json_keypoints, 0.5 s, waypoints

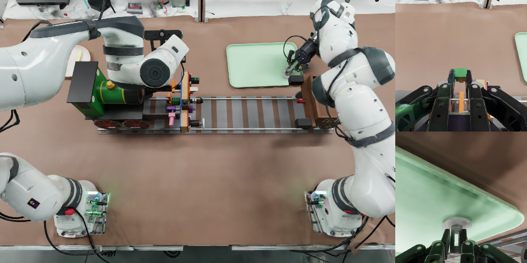R 608 -430 33, -43 56 -71, -79 -62 -1, 17. L 484 134 314, 70 2 -71, 2 -100 -1, 15. Camera -92 21 1039, 35 1 -94, 0 -100 -1
{"right": {"points": [659.6, -497.5, 118.0, 622.9, -419.1, 32.9, 594.0, -441.8, 32.3]}, "left": {"points": [399.6, 131.1, 399.2, 484.5, 116.3, 313.9, 483.7, 151.5, 314.3]}}

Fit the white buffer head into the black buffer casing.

{"right": {"points": [657.0, -496.6, 187.5, 613.5, -424.0, 101.8, 597.8, -436.5, 101.5]}, "left": {"points": [399.7, 131.0, 399.2, 484.5, 123.9, 314.0, 484.0, 143.9, 314.2]}}
